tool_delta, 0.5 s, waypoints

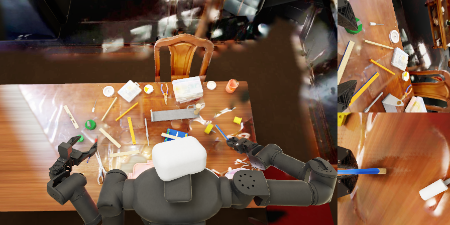R 380 1300 268, -29 87 41, -82 0 -57, 9. L -431 1088 235, 26 58 77, 94 4 -34, 89. Camera 1325, 0 94 33, 100 0 0

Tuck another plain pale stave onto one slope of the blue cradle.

R449517443501500493491 L545616549473496543434
